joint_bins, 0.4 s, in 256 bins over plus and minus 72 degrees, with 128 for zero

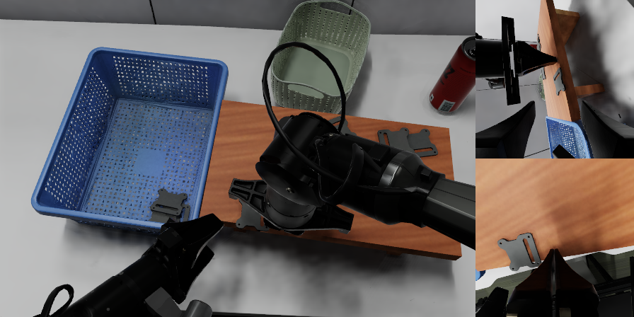R joints 53 101 -74 -7 65 73, 214 -43 135, 11 -3 -99, -28 -96 0, 0. L joints -72 81 -7 -41 -53 104, 176 57 150, 69 -64 -33, -26 20 -94, 58. Camera -2 11 691, 48 2 -88, 5 -100 0

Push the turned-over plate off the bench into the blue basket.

128 128 127 128 129 129 1 128 128 128 129 128 128 149
